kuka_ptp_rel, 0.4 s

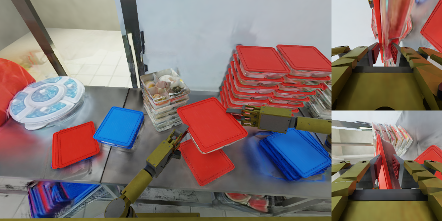R joints -94 31 -116 105 -48 33 -4, 495 -282 289, 45 83 -31, -14 -28 -95, 23. L joints -68 -99 155 -99 91 24 24, 415 -76 283, 79 -61 -5, -4 3 -100, 27. Torso joints 358. Base. Head 0 49. Camera 64 0 810, 65 -1 -76, -1 -100 0

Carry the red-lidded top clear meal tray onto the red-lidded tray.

R: PTP_REL {A1 -11.67, A2 6.88, A3 4.96, A4 -3.20, A5 0.89, A6 0.77, A7 -11.77}
R: GRIP(20.5)
L: PTP_REL {A1 -4.33, A2 5.23, A3 -2.60, A4 12.86, A5 27.24, A6 -0.20, A7 -37.88}
L: GRIP(23.2)
SET_base({forward 0.0, left 0.0, turn_left 0.05})
